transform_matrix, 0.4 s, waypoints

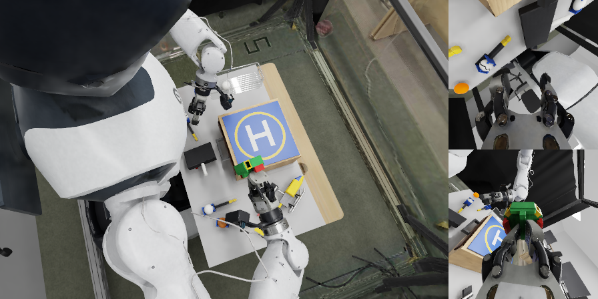R 262 -164 355, -8 99 13, 52 -7 85, 10. L 158 141 158, -47 -44 -76, -18 -80 57, 59. Camera 145 -257 1072, 8 25 -96, 95 -32 0
right matrix: -0.848 0.524 -0.078 0.262 -0.136 -0.073 0.988 -0.164 0.512 0.849 0.133 0.355; gripper: 0.010
left matrix: 0.862 -0.183 -0.473 0.158 -0.411 -0.798 -0.441 0.141 -0.297 0.575 -0.763 0.158; gripper: 0.059

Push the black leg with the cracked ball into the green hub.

right matrix: -0.848 0.524 -0.077 0.262 -0.135 -0.073 0.988 -0.164 0.512 0.849 0.133 0.355; gripper: 0.000
left matrix: 0.715 -0.594 -0.368 0.141 -0.691 -0.683 -0.238 0.150 -0.110 0.424 -0.899 0.136; gripper: 0.052
